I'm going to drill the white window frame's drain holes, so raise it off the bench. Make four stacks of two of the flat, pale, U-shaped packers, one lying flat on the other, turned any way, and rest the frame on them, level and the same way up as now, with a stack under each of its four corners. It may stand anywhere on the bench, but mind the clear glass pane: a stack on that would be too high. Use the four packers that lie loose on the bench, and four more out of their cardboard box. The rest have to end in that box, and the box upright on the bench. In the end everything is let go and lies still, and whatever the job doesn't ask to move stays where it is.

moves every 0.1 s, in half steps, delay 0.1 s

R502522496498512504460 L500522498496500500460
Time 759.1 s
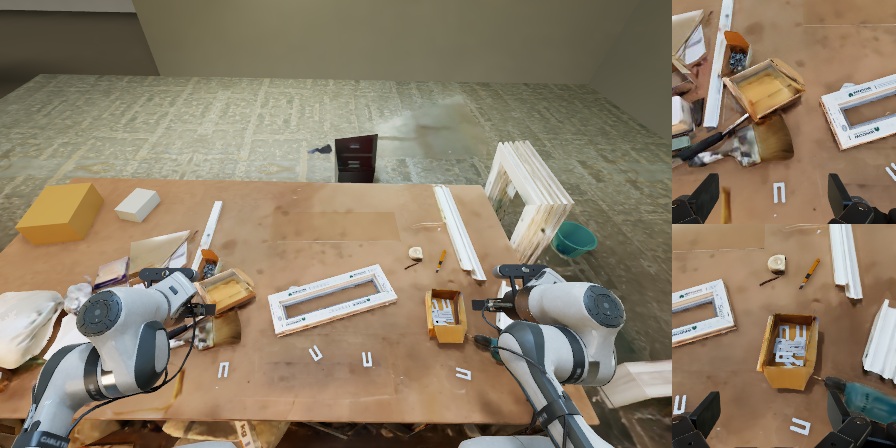C547 R607694354497588548600502502089e597647202 L403694347498587548600501503089e428646198

R506546492496526506460 L498544496494500500460
R509562491494532506460 L496562496490498499460
R508560493494534506467 L494560498492498500468
R506558492494532508476 L494560498490498499478
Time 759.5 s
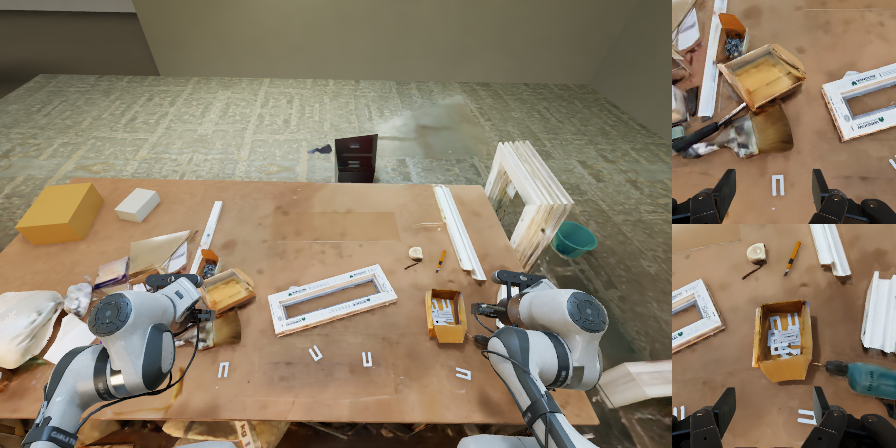C547 R608705351502590544598507480059e593646203 L403705346498590543600500503057e428644200

R506560494494532508486 L496562498492498500487
R506562492494534508495 L494562498492498502500
R508562493494534508500 L494562496492498502500
R506560492494534508500 L496560496490498499500
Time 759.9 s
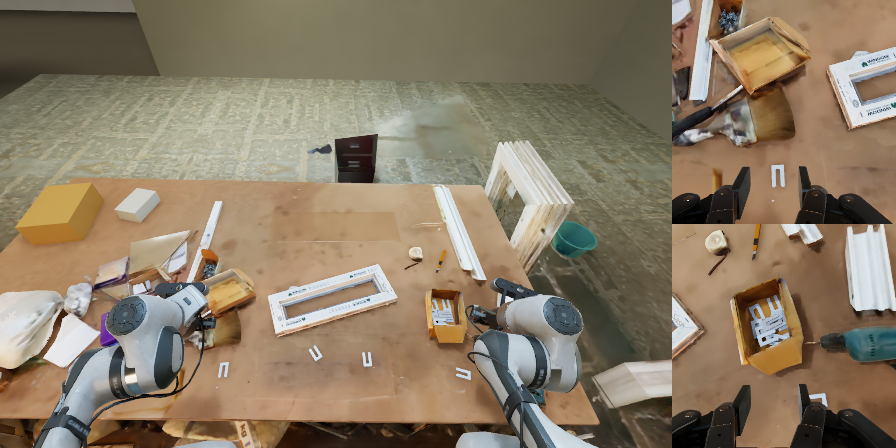C547 R609718349507592538589512455044e586643207 L403718345498593537600500504044e428639205

R506560492494534508500 L496560498490498499500
R506560492494532508500 L496562498490498499500
R508560493494532508500 L494562498492498502500
R508560493494532508500 L494560498492500502500
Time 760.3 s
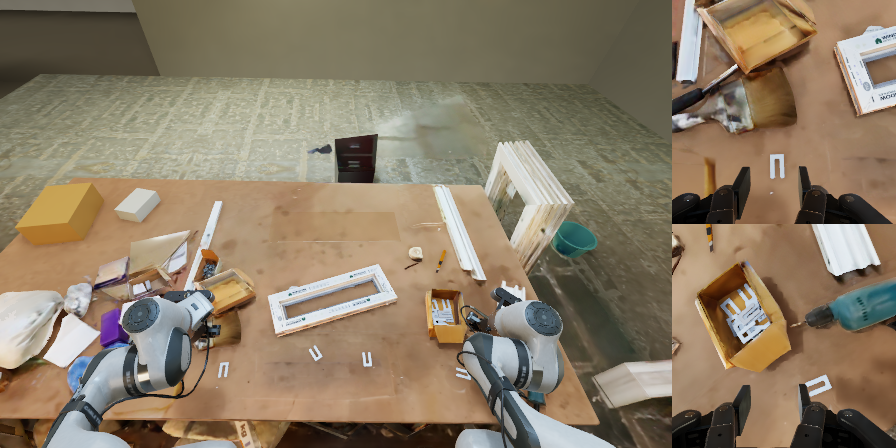C547 R611731347509595531573514434044e580637215 L403731344499596529600500505044e427633214

R506560494494534506500 L494560496492498500500
R508562493496534506500 L496562496490498499500
R511560491498532506500e318526591 L496562498490498499500
R511562489498534506500e367518586 L496562498492500500500
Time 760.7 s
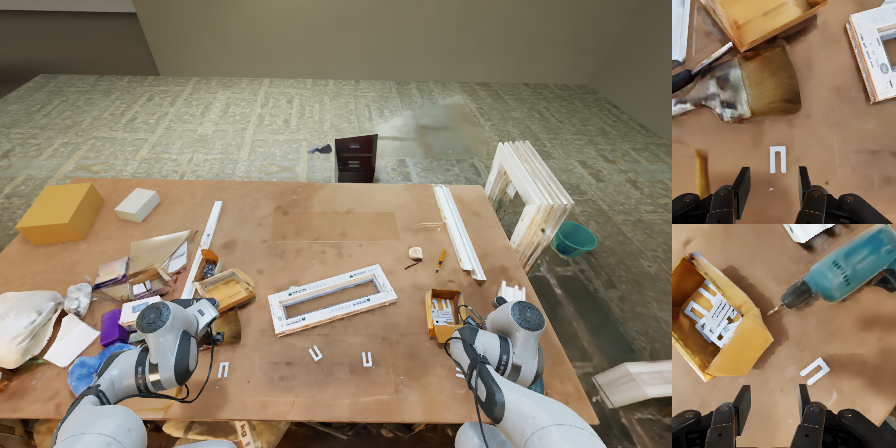C547 R612742346510597523555514418044e569632229 L402744343499597522600500506044e425626225

R507570486494538508500e439494586 L496560498492500500500
R505570490492534507500 L496562496492498500500
R504560498493532510500 L496562498490498499500
R508562494494532508500 L496562500490498501500
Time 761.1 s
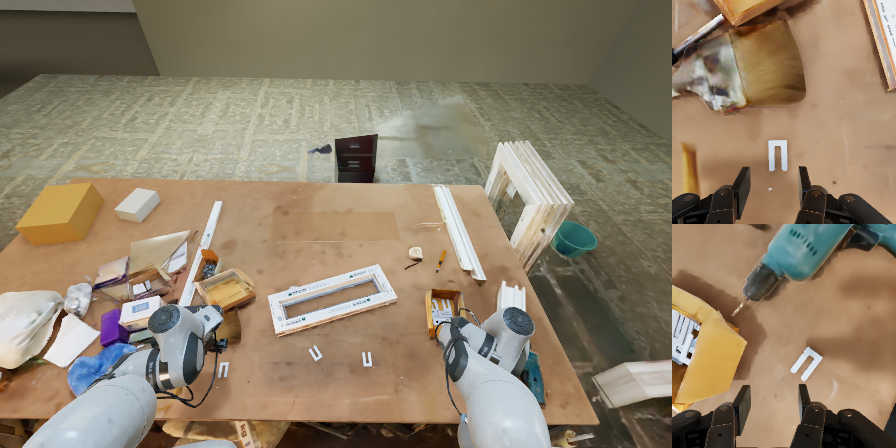C547 R613757343509598515530512405044e559630246 L401757342499599516600500507044e422621241

R508560494494532508500 L496560500490500501500
R504560494494532508500 L498560498492500500500
R506560492494534508500 L496560498492498500500
R508558494494532508500 L496558498492498500500
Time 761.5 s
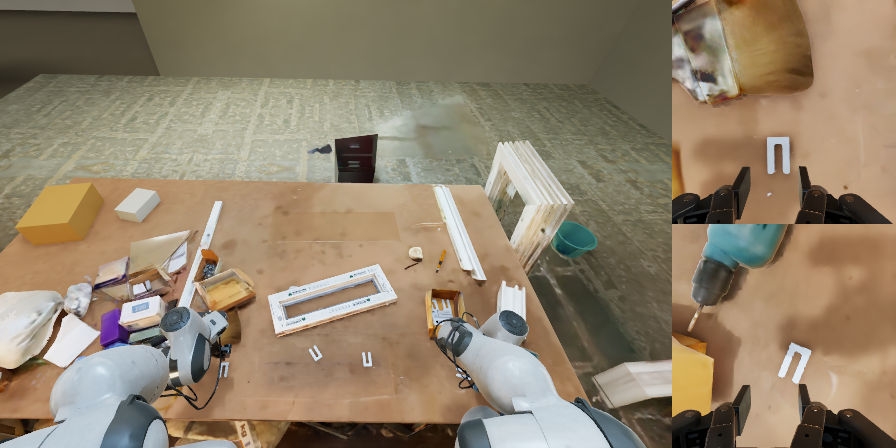C547 R615769341506600508504508400044e568623264 L401770341499600509600500507044e419619260

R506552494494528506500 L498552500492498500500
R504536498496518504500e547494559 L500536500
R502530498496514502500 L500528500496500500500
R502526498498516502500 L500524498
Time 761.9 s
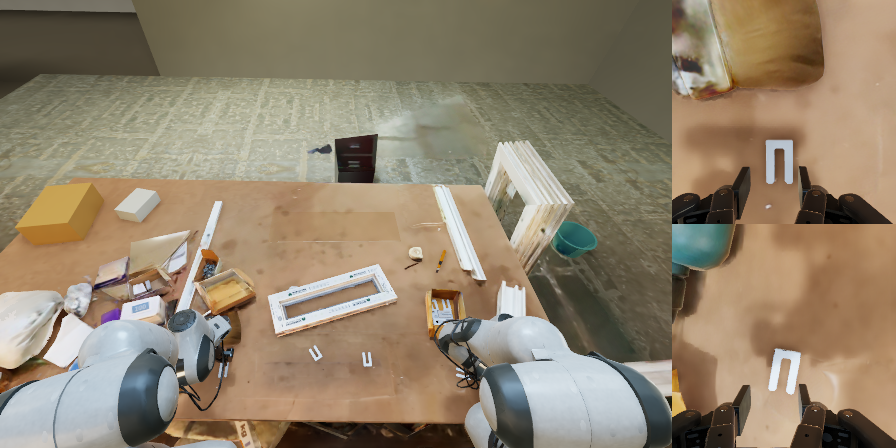C547 R616778339503600503487504401044e580621278 L400778340499600504600500508044e416620273

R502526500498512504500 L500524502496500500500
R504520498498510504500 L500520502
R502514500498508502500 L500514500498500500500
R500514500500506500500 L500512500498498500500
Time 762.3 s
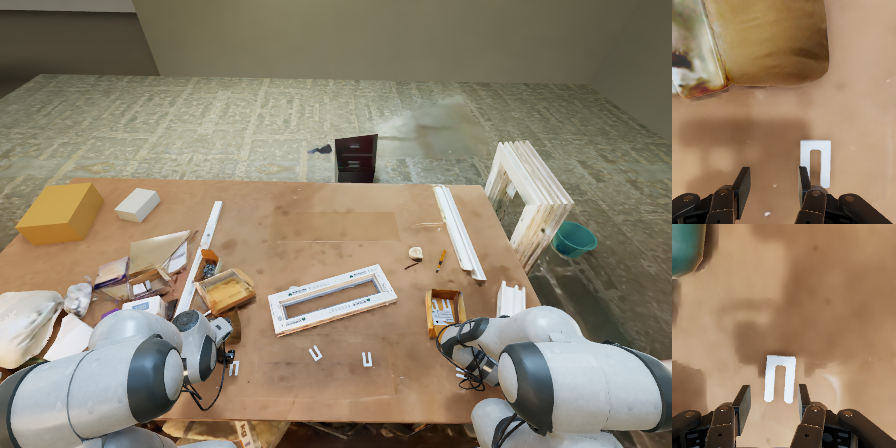C547 R617782339501600501479501402044e590621283 L400782340499600502600500508044e415621279

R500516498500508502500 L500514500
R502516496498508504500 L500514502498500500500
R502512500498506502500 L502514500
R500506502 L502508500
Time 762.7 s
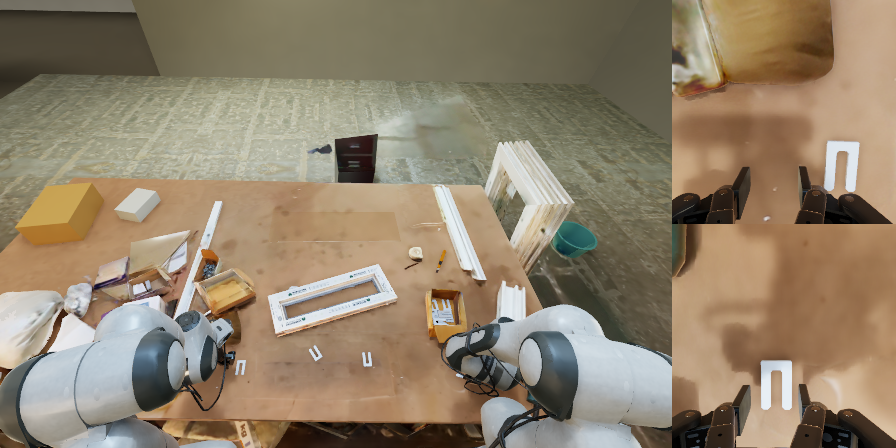C547 R617785338500600500473500404044e598621285 L400785340500600501600500508044e415622282

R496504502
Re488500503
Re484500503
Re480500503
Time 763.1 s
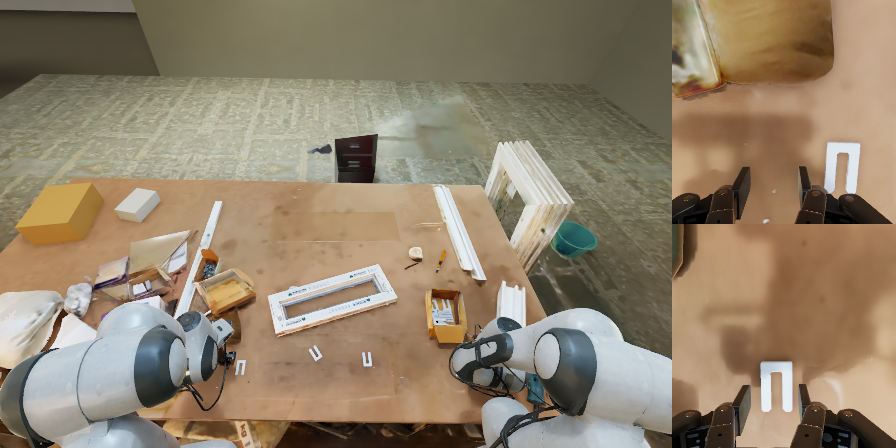C547 R617785338500600500473500404044e603621284 L400785340500600501600500508044e415622283

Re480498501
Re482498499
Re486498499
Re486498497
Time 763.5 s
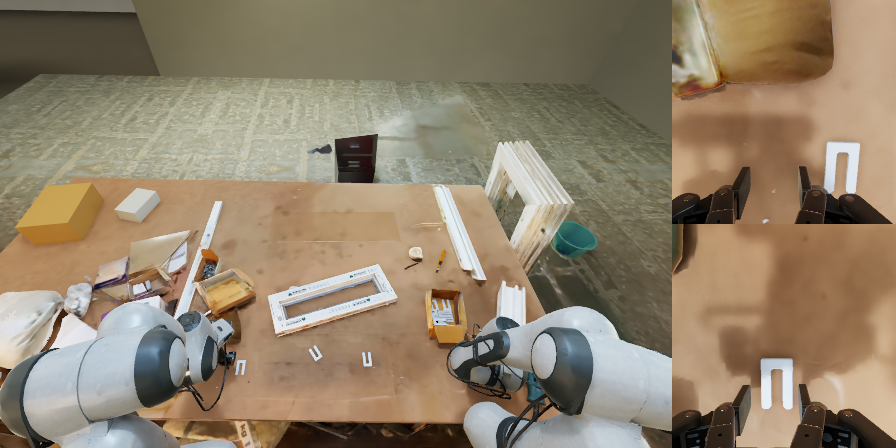C547 R616786339500600500474500404044e602621285 L400785340500600501600500508044e415622283

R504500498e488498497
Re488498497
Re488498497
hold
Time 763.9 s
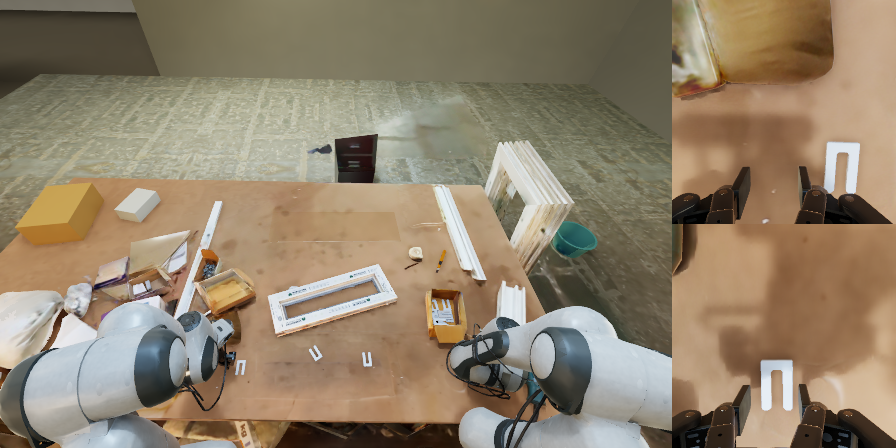C547 R617786339500600500473500404044e602621285 L400785340500600501600500508044e415622283

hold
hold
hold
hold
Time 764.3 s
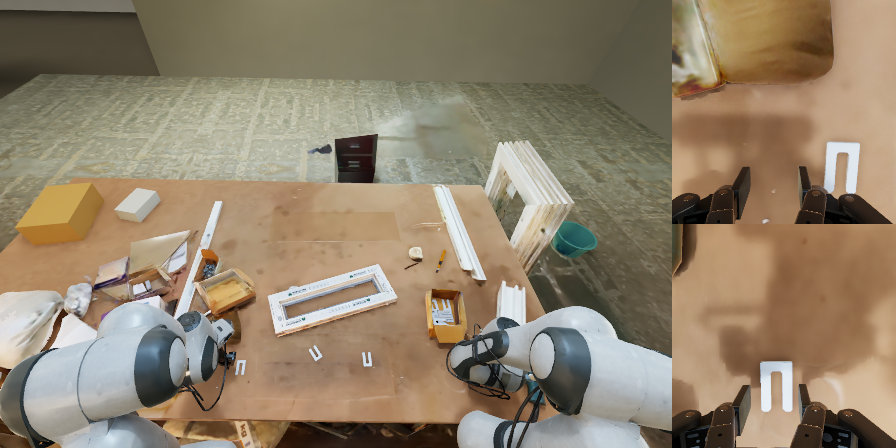C547 R617786338500600500473500404044e601621285 L400785340500600501600500508044e415622283

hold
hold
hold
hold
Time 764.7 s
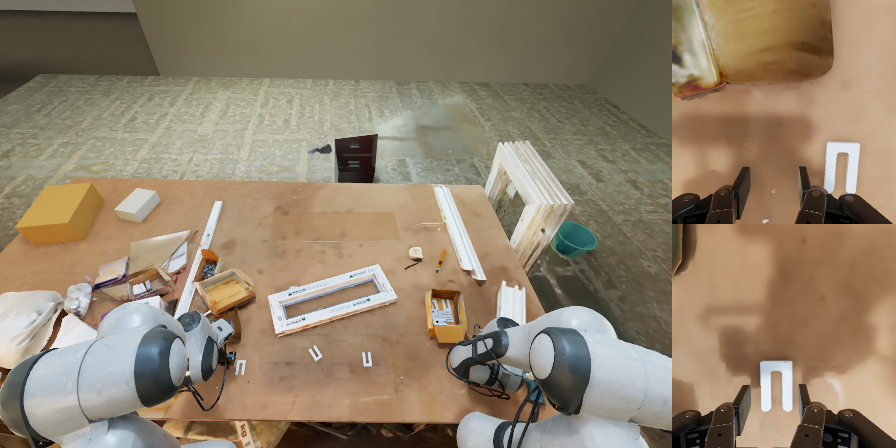C547 R617786338500600500473500404044e602621285 L400785340500600501600500508044e415622283

R500508500 L524498503
R502518498 L550496507498504500500
R500522498 L570496508
R500520502 L566498508500504500500
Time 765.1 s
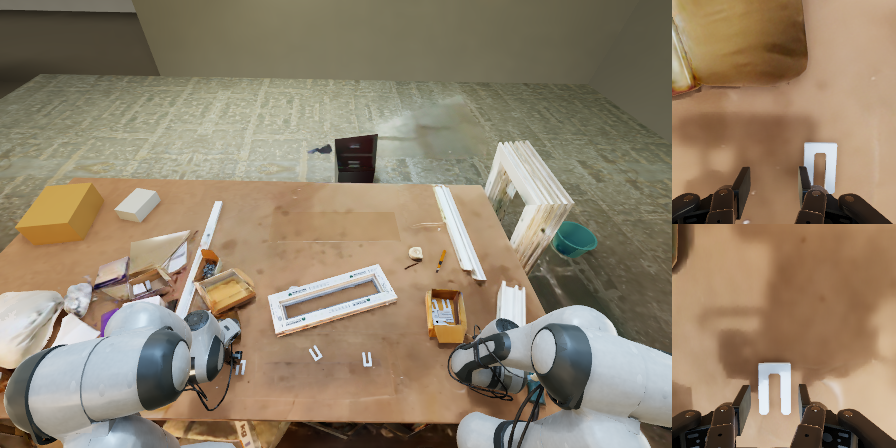C547 R617788338500600500473500404044e604622287 L409785341500600500600500506044e417622284

R500512504 L542512505
R500510502 L524524501
R502508502 L506526500
R500508502 L502518504
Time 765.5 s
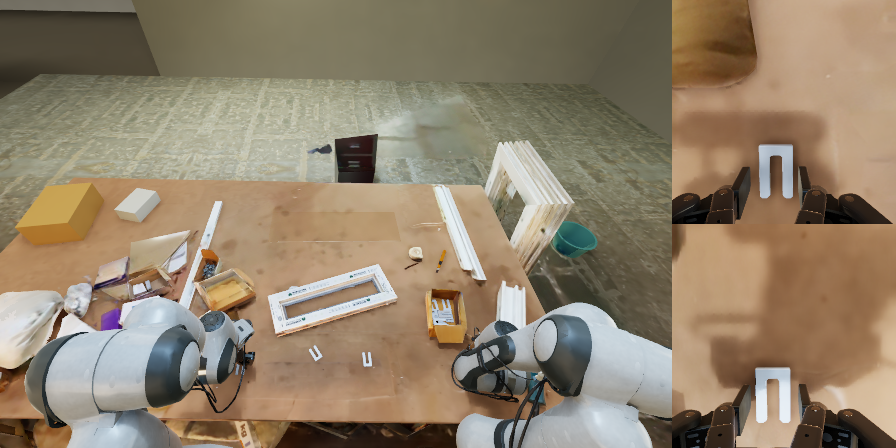C547 R617790338500600500473500404044e606623290 L416789341500600501600500505044e418624288

R500506502 L498508504
R500504502 L498506502
hold
hold
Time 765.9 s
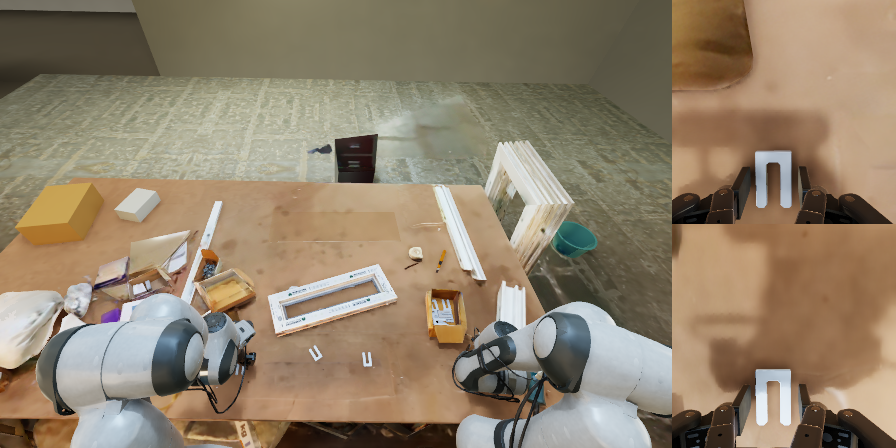C547 R617790338500600500473500404044e607624291 L416790342500600501600500505044e418625291

R498502502500500502460 L498500500500500500460
R500502502500500502460 L498500500500500500460
R500502500500500500460 L498498500498500500460
R500502500500500500468 L498498498498500500469
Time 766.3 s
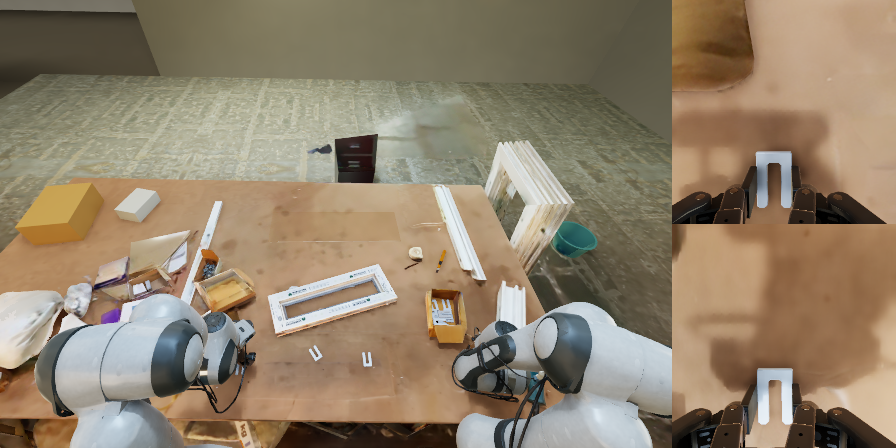C547 R617790338500600500473500404029e607624291 L416790342500600501600500505029e418624290

R498498500500500500472 L498490498500500500471
R498494500500500502472 L498482498500500500471
R498486502500500502472 L498466498500500500471
R502476502 L498458498
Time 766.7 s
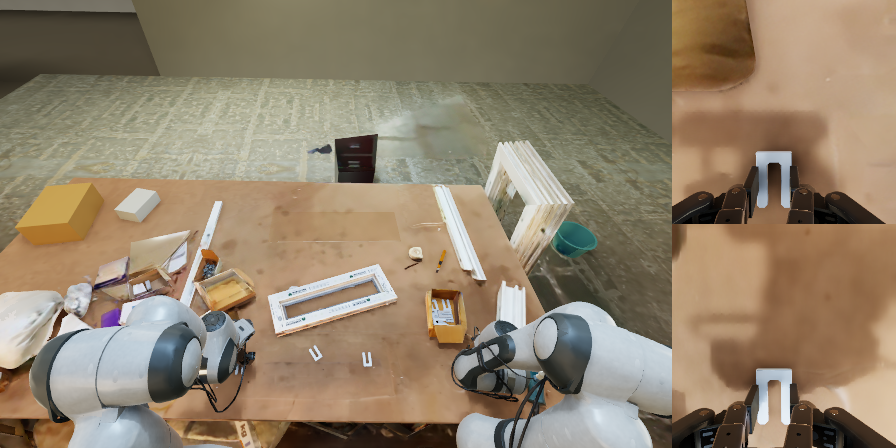C547 R617789339499600501473500404029e606623290 L416787342500600501600500505029e419623286

R502476502 L500462496
R500480500 L500472494
R500490498 L500488498
R500496498 L498496498
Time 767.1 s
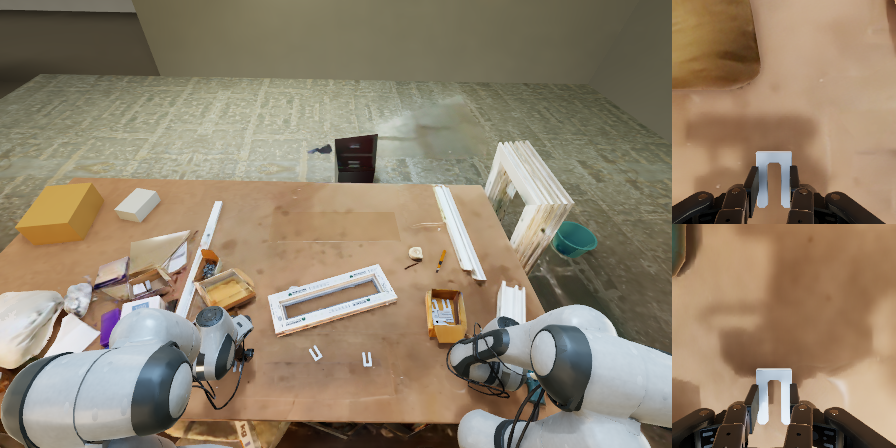C547 R617786339499600500473500404029e602622286 L416781342500600501600500505029e419621278

hold
hold
hold
hold
hold
